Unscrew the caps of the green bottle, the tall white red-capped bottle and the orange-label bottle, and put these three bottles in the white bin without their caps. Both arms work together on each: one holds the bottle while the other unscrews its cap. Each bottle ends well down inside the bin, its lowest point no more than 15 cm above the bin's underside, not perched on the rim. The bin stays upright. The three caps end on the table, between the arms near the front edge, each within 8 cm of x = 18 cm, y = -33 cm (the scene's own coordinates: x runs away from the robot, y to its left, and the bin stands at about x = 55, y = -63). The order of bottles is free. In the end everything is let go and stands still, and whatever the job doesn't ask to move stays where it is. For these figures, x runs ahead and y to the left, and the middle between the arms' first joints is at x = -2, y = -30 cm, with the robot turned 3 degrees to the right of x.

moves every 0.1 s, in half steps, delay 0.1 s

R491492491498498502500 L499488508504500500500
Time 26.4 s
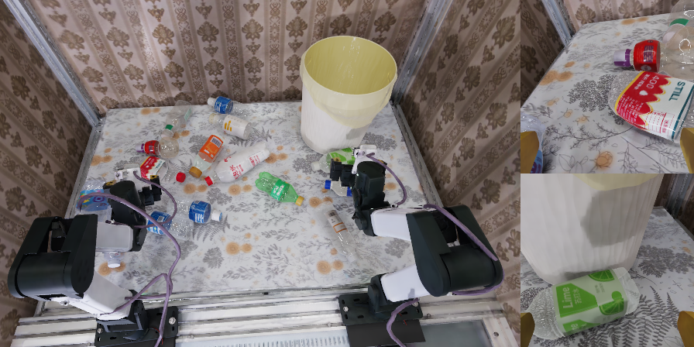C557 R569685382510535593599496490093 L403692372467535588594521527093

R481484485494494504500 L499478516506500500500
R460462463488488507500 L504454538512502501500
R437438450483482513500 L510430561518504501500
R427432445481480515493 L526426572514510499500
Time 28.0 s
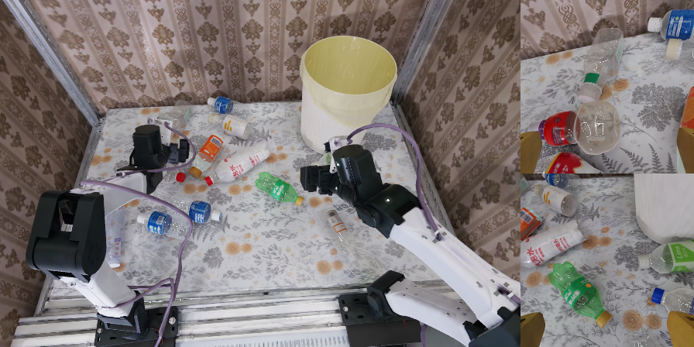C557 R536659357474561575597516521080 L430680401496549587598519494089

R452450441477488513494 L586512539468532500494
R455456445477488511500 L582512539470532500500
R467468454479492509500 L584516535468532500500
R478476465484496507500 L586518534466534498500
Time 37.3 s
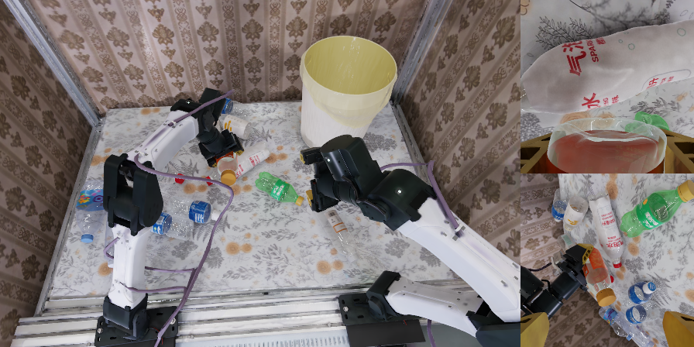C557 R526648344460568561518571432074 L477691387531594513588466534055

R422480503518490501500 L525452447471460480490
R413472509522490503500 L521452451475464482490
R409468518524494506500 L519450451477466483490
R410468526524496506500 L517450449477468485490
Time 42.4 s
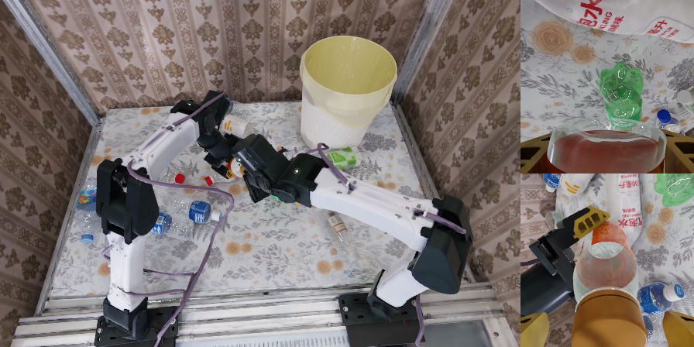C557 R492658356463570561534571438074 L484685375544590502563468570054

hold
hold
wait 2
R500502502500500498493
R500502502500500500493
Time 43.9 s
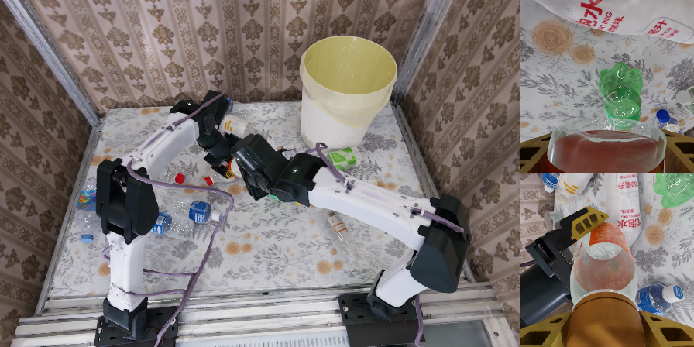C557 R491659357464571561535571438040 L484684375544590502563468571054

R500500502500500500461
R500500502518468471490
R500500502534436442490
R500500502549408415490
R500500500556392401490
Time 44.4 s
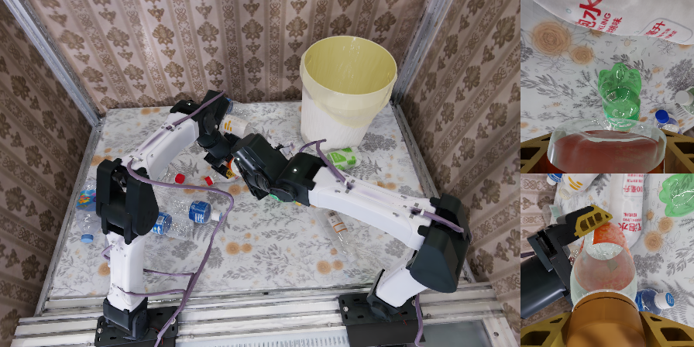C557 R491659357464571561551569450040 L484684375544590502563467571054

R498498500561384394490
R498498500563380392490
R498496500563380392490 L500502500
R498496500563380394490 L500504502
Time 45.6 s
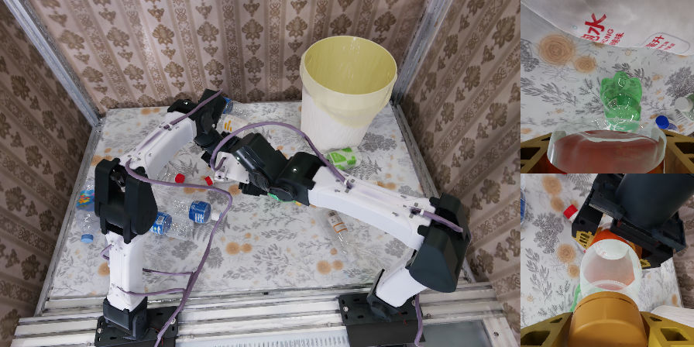C557 R490659356465571562515439578040 L482685377542591504563468571054

R509482481514474475490 L505530516496504496490
R511482481507486486490 L505530516498504498490
R513480477503494492490 L503530514
R516478473 L501532514
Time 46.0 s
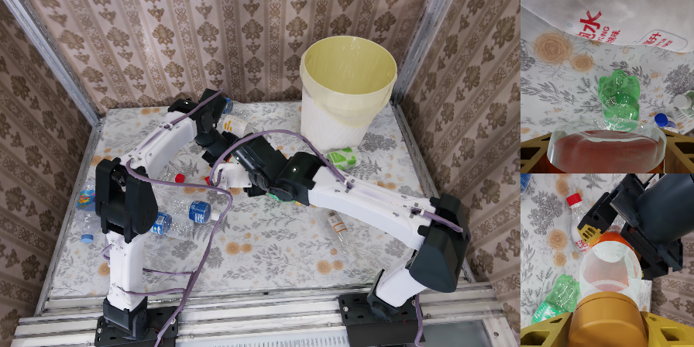C557 R490658356466570563494432573040 L483684377544590504563467570054

R518474471 L499532514
R520472467 L497534516
R522470465 L497534516
R520474469 L497534516
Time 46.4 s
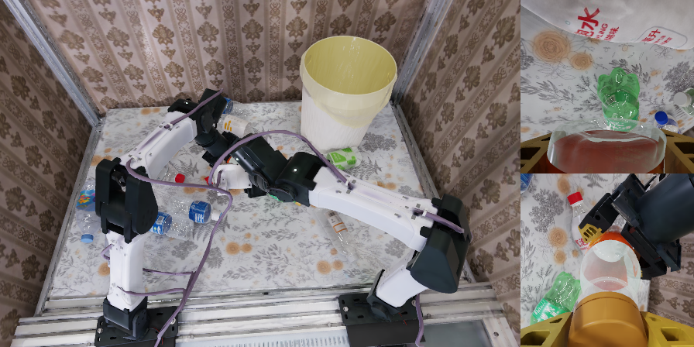C557 R490657355467570563492431572040 L483684377544590503563466569054

R518478475 L499534516
R513482477 L497534516
R509482479 L497530514
R509480479 L497524514
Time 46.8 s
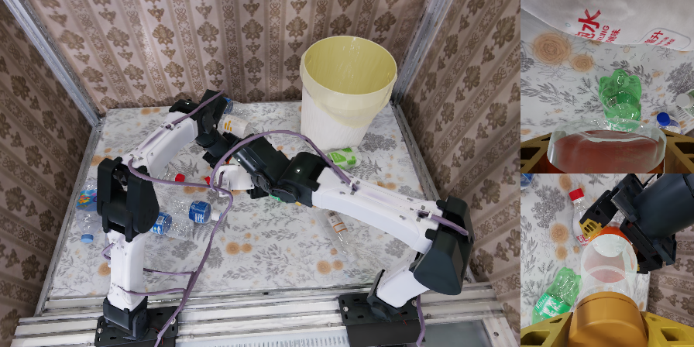C557 R492657354468571563491432572040 L483686377544590502564467569054

R507480478 L497522514
R507480478 L497522514
R507480478 L497522514
R507480478 L497522514
R507480478 L497520514
R507482482 L497514510
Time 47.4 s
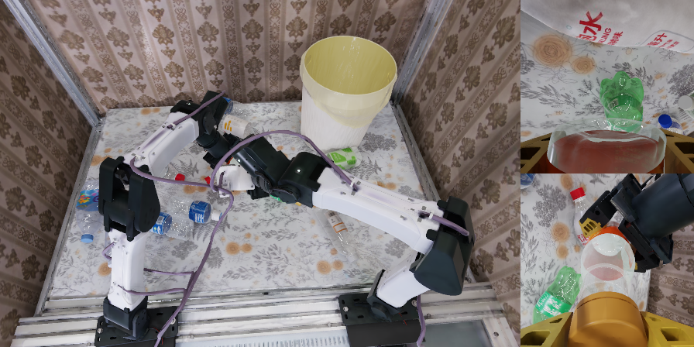C557 R492656353468571563490432572040 L483687377543590501564468570054

R505488488 L495504510
R502498494 L495500510
R500506496 L495498510
R498506496 L497498508
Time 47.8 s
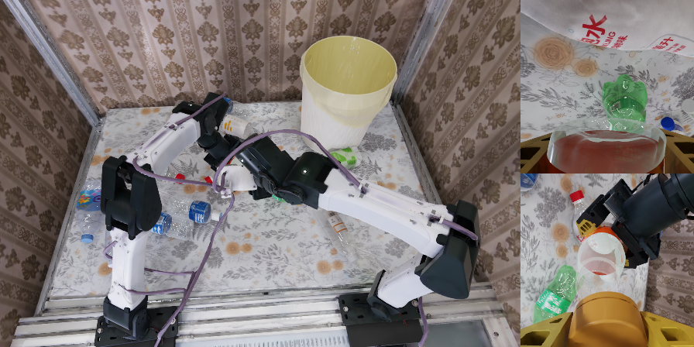C557 R493653352467570563491431572040 L483689377543590500564469570054

R498506498 L497500508
R498504498 L497500508
R498504498 L497500508
R498504498 L496500508
R498504498 L497500508
R498504498 L497500508
R498504498 L497500508
R498504498 L497500508
R498504498 L497500508
R498504498 L497500508
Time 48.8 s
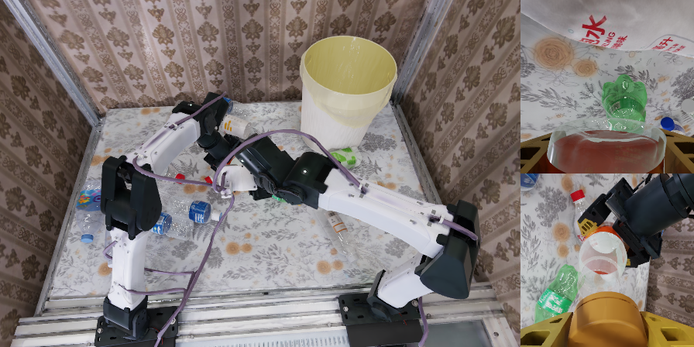C557 R493653351467570563491431572040 L483689377543590500564469570054

R498504498 L497500508
R498504498 L498500506
R498504500
R498504500
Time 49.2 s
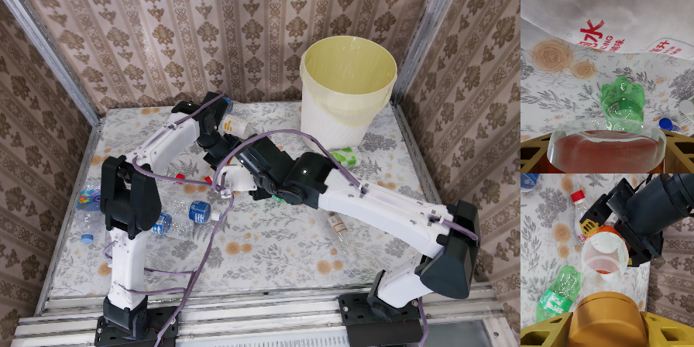C557 R493653351467570563492432573040 L483689378543590501564468570054

hold
R499518492494500498490
R497532484488502495490
R496558470477504490490
R495584460467508486490
R494590462467508482490
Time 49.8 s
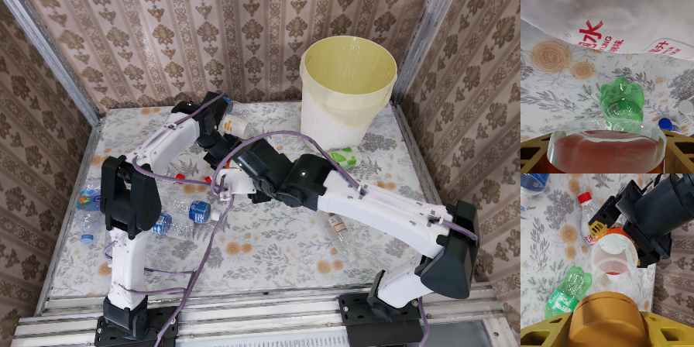C557 R492656349468573560492435576040 L483688378543590502564468570054

R495598460463510482490
R497594456463510482490
R499586458465510484490
R499590456463510482490
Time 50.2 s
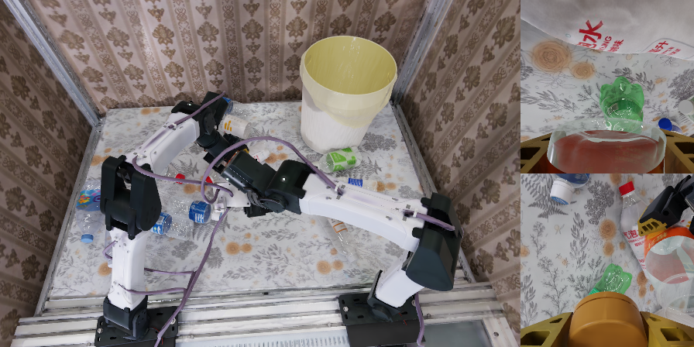C557 R491667343475583549491447584040 L483688378543590502564468570054

R499594452461512482490
R499588456463510482490
R501592450461510482490
R503592448461510480490
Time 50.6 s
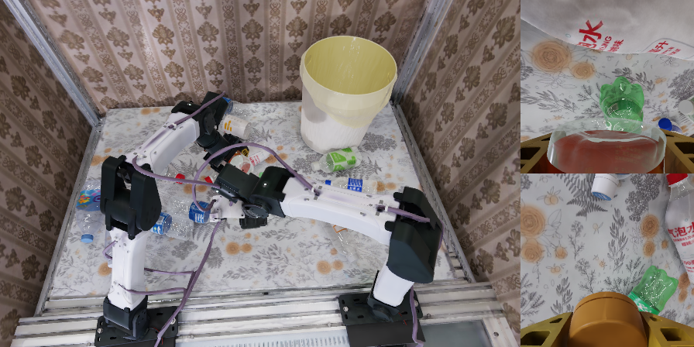C557 R490678337483592536492462592040 L483688378543590502564468570054

R503588450463510482490
R503592448461510480490
R505594446459510479490
R507588448461510480490
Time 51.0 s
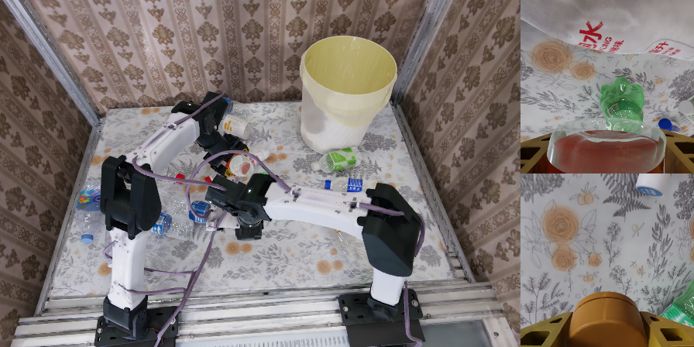C557 R489689331490597523495477597040 L483689378543590502564468570054

R509594452465508480490
R511596457469506482490
R511594461473506484490
R512596471479504487490
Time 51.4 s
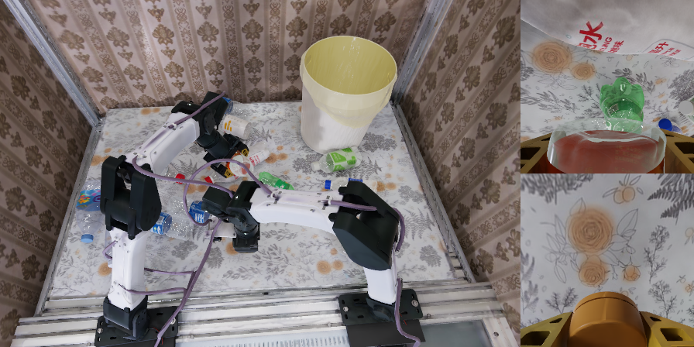C557 R488701326497600509499491600040 L483689378543590502564468570054

R513600477485502489490
R515588481489500491490
R517572485491500491490
R515552487492498494490
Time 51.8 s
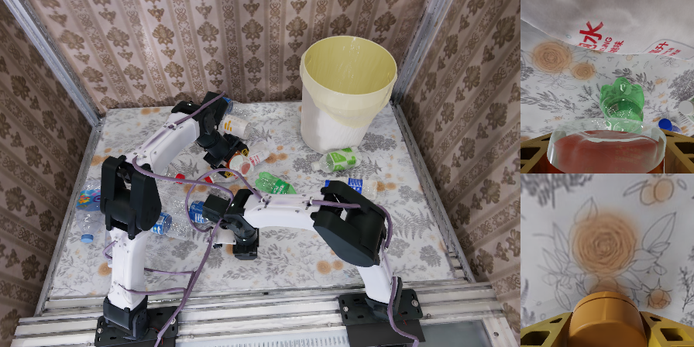C557 R488712324500600502501498600040 L483689378543590502564468570054

R515540487494498494490
R519540485493498492521
R523538483493498490521
R523538483491498489519
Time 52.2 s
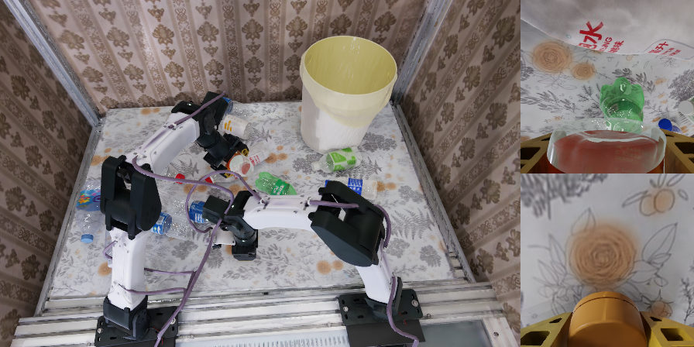C557 R487713324498600503501497600049 L483689378543590502564468570054

R525538484491498489500
R525538484491498489500
R525538484493498490500
R525522486493498488500
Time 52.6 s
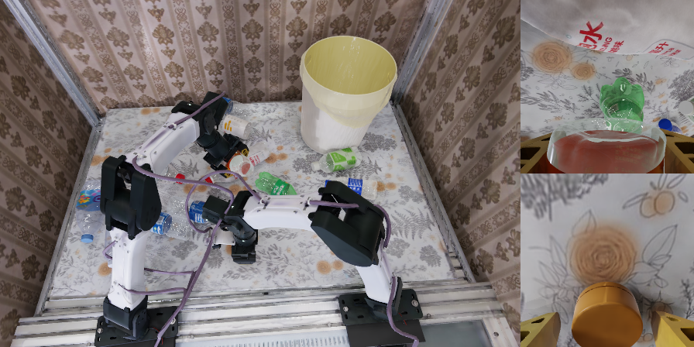C557 R487713324498600503501497600059 L483689378543590502564468570054

R525504486493500488500
R525474490494502496500
R524444496498506502500
R524428506505514514500
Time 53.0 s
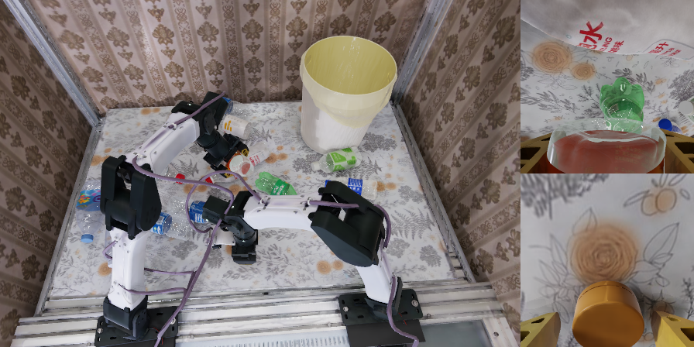C557 R487712324498600503501497600059 L483689378543590502564468570054

R523420515510520525500
R527434520512524529500
R526454526514528531500
R518462535516530535500
